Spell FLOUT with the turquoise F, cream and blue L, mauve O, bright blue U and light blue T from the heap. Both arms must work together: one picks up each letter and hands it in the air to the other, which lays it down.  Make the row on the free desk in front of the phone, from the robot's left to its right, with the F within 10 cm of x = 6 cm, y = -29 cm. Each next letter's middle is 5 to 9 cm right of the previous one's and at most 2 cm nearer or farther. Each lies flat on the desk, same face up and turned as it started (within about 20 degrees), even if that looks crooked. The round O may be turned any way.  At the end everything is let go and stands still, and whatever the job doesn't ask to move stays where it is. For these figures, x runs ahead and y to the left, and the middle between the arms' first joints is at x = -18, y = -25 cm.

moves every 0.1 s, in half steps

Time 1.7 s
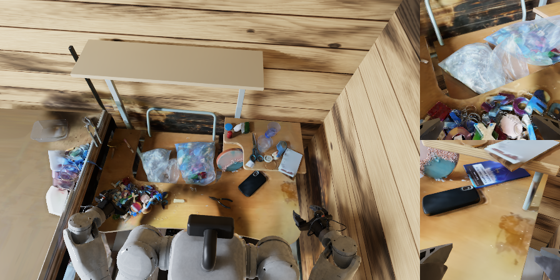C559 R609780330476558578595497531080e573757223 L408782347535559572589502455079e425755233

R494502501500496500466 L504504501500504502460
R486504502500492498466 L509508503499506504460
R454510506499476494479 L527530506496520513460
R426516506498462490500 L546548511495534521476
R394522509498446486500e549466488 L567570515493546530489
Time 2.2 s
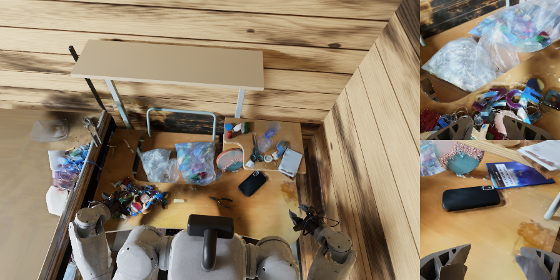C559 R601782331467559574589494545046e575756223 L413787348539564566582509443026e421754234

R374528513497434482500e570458497 L580582517489556534500
R364532508495428481500 L584584517489556532500
R364530508495428481500 L576580516493552532500
R364528512497428482500 L557566511495538521500
R365526514499428482500e606470588 L537554506496524513500
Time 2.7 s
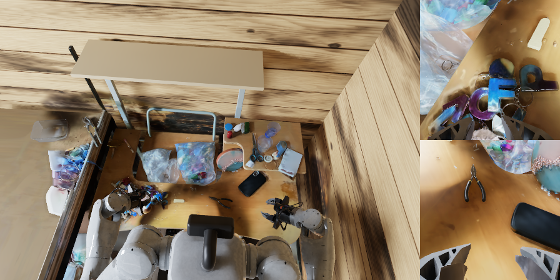C559 R565790335440569540540483590046e596749232 L431808353543580543543523413024e407751245

R370524513499432482500e605466610 L515534504497510507500
R376524508497432482500 L506518501
R408518509498448486500 L500508502
R439512510500464490500
R469504507501482496500
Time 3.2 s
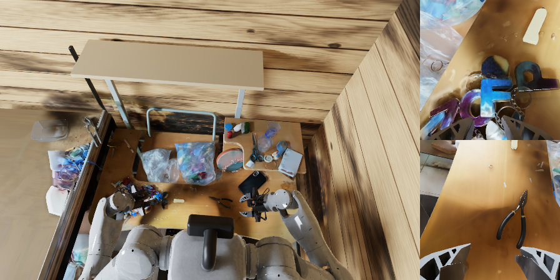C559 R542795336437577511497483598046e611746256 L433811353543581540540523411024e406751247

R489500506502494498500e512488522
Re511486508
hold
hold
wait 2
L502502502
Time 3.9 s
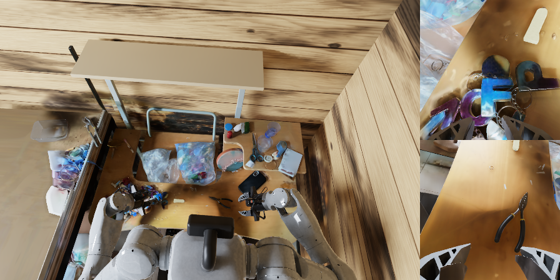C559 R541795337437577510494482598046e613744258 L432811353542581541540523411024e406751248

L507512507
L512520510
L512524510
L512524510
L509516507
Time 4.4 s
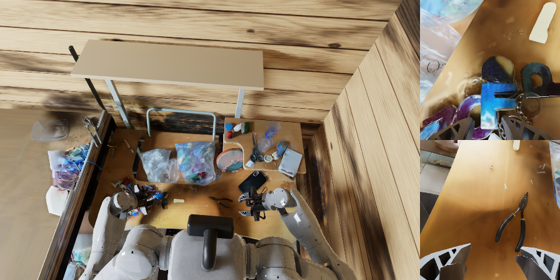C559 R541795337437577510494482598046e613744258 L435816355542581541540523412024e406753250

L507508503
L502502502500500498484
L500502500500500498484
L500500500500500500492
L500500500500500500495
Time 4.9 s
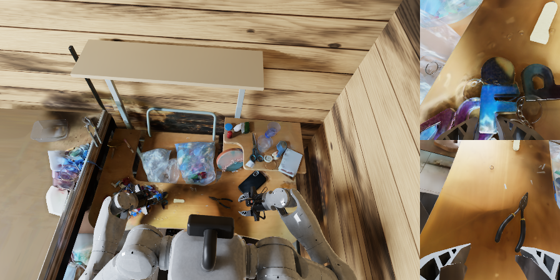C559 R541795337437577510494482598046e613745259 L435817356543581541540523411014e406753250

L500500500500500500495
L500500500500500500495
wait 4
R492500501 L500488500
R486500502 L500478500
R451502510 L512462498502504498490
R419502515 L524454496499506496490
R382500520 L562462494499516494490
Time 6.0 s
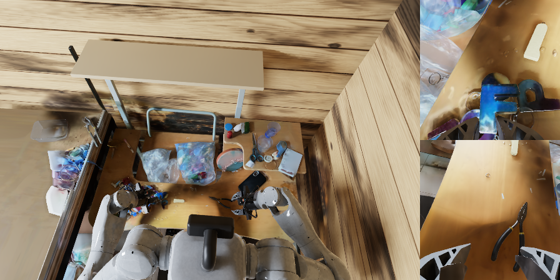C559 R530796339438578510495483599046e608750265 L439810355546580539538522410014e405753251

R364500524 L596476492500524490490
R350498525 L627482485499532484504
R350498527 L639480483499534482500
R360498523 L629480485500532486490
R370500521 L615482487500530488490
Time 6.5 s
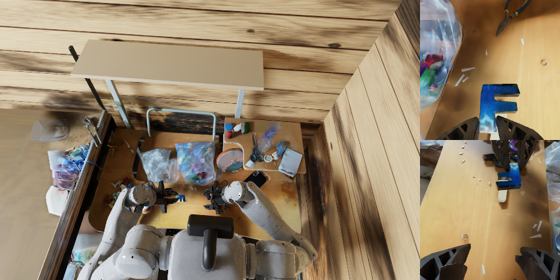C559 R497798345438578511495483598046e591765283 L469805351564573524516518403014e405756259

R405500516 L576488492501520492490
R437498510 L544492497499510494504
R473498507 L518498499
R488498502 L506500499500502498490
hold
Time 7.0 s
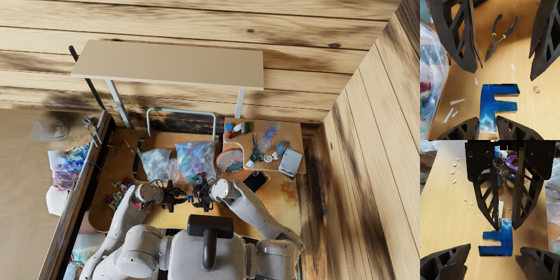C559 R486798347437577510494483598046e582767290 L477804351568571519509517402014e406759264

hold
L502500500500500500504
L502500500500500500490
R498502500 L500500498500500500495
R496504501 L500500500500500500495
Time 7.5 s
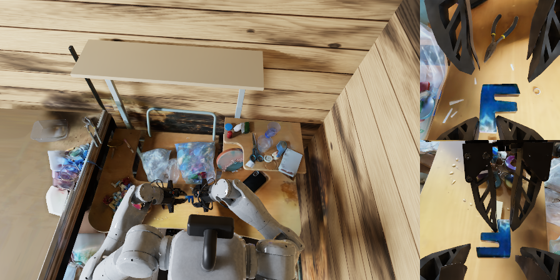C559 R486798347437577510494482598046e581768290 L477804351568571519509517402014e406759264

R490514502498502500500 L500500500500500500495
R486522502498506500500
R484528501498506500500
R484530499498504500500
R488522500
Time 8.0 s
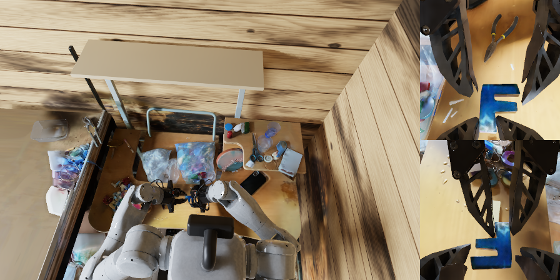C559 R483803348438577512498483598046e579769289 L477804351568571519509517402014e406759263

R493512497500502500500
R498504498500502500482
R497502496500500500482
R498500498500500500490
R498500498500500500492
